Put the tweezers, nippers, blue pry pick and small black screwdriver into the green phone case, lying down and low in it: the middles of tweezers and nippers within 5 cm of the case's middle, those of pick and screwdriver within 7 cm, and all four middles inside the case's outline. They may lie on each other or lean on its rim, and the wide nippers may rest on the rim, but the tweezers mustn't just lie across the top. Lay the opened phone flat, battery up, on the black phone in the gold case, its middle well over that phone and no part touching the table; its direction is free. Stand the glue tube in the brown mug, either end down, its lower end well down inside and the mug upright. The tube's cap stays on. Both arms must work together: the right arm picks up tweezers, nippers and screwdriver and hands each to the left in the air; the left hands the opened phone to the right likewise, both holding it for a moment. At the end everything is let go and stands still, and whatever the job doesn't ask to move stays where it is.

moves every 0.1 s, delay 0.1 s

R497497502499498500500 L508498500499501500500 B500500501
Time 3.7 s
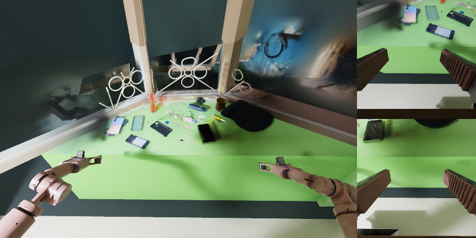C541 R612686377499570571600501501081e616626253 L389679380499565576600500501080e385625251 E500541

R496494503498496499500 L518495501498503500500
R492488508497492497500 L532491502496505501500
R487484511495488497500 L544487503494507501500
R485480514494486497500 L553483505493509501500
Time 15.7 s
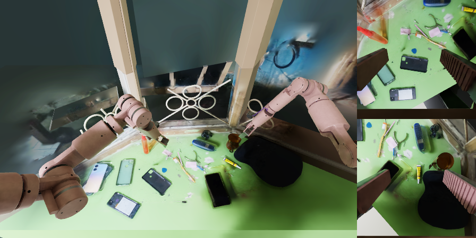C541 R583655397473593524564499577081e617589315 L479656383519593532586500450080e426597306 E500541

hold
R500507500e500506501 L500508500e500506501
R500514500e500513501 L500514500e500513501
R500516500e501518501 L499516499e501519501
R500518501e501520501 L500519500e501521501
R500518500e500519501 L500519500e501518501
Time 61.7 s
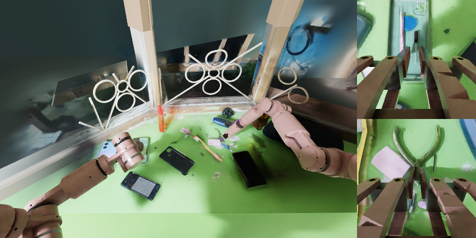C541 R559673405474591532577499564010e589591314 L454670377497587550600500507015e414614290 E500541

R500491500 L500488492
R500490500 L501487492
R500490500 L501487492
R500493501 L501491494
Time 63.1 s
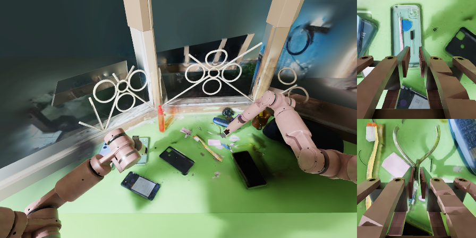C541 R558664403474591532577499564010e588592313 L457660371502587550600500497015e414615289 E500541

R472490479500488500491 L521484480500525500506
R465492474500486500491 L523483478500528500500
R462493471500484500491 L524482478500527499505
R462494471500483500491 L524481478500527500500
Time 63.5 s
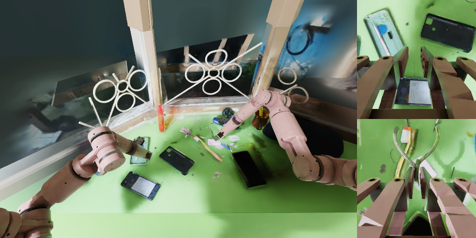C541 R545660393469591526563499578010e584595309 L467653361521587545591500458021e409616290 E500541

R462495471500484501491 L523481478500527500505
R461495470500483501491 L523481479500527500500
R461495470500483500491 L520484483500523500500
R461494471500484500491 L516486486500518499500
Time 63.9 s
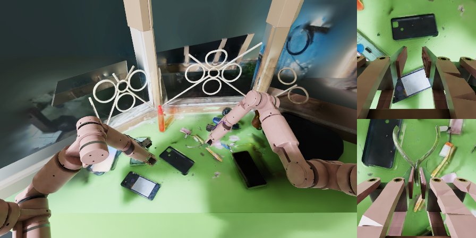C541 R529658380463591517541500591010e578596306 L478645351538587532565499424025e405613296 E500541

R461493471500483500491 L510492491500511500500
R461494470500483500491 L505496496501506500500
R462494472500484500491 L504501499
R464494474500485500491 L503506502
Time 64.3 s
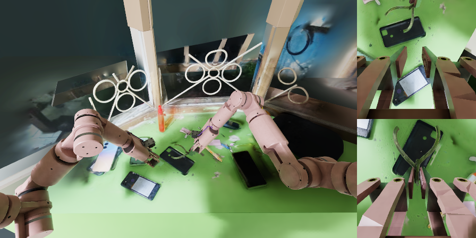C541 R512656367460592506516500599010e572593305 L482641348543587526553499415026e405610299 E500541

R470493481500489500491 L504510503
R476494488500493500491 L504511503
R485495494500497500491 L503509502
R492497498 L503507502
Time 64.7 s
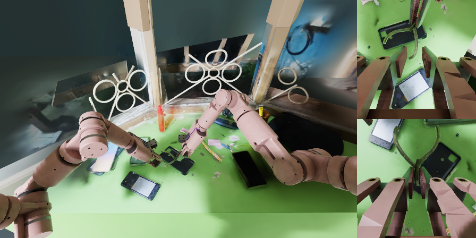C541 R499653359459591500501500600010e566587305 L483645349543586526553500415026e405611298 E500541

R496499499 L501504500
L500501500
hold
hold
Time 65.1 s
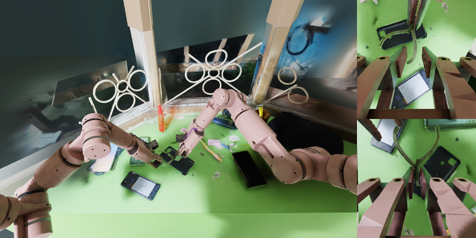C541 R498652359459591500501500600010e565586305 L484646350543587526553499415026e405611298 E500541

hold
L501503501
L503505502
L505509503
L506512504
L506513504
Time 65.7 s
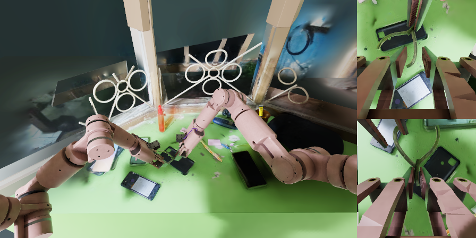C541 R498652359459591500501500600010e565586305 L485648351543586526553500415026e405611298 E500541

L506512504
L504509502
L502506501
L501503501499500500474
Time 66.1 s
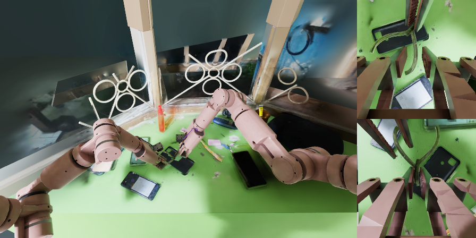C541 R498652359459591500501500600010e565586305 L488653352543586526553499415026e406612297 E500541

L500501500499500500474
L500501500500500500486
L500501500500500500493
L500501500500500501493
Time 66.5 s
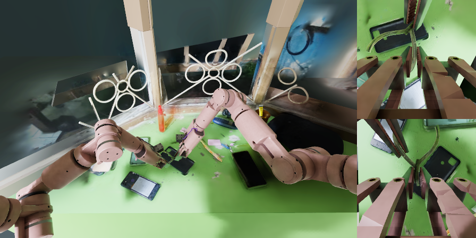C541 R498652359459591500501500600010e565586305 L488654352543587525553499415008e406612297 E500541

L500500500500500500493
hold
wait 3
R500500501500499500515
R500500501500499500515
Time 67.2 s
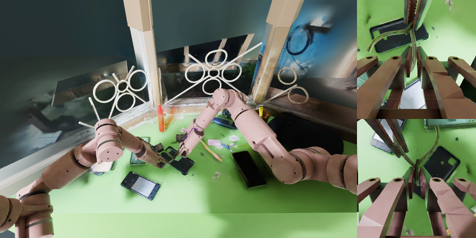C541 R498652359459591500501500600010e565586305 L488654352543587525553499415008e406612297 E500541

R500500500500501500512
hold
hold
hold
